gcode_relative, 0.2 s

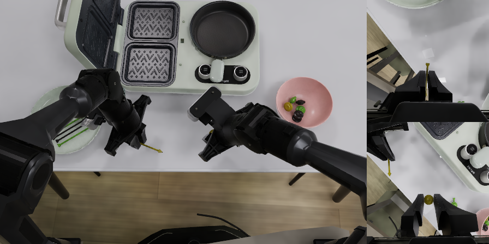R 255 -41 81, 28 29 -92, 73 -68 1, 20. L 250 134 45, -23 -19 -95, 87 -47 -11, 2. Camera 2 -4 857, 34 4 -94, 0 -100 -4

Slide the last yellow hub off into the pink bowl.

T1 G91 G1 X9.2 Y-24.1 Z1.6 A-2.0 B1.4 C0.0 S13.5
T2 G91 G1 X0.7 Y27.0 Z2.0 A3.2 B0.1 C6.1 S0.0
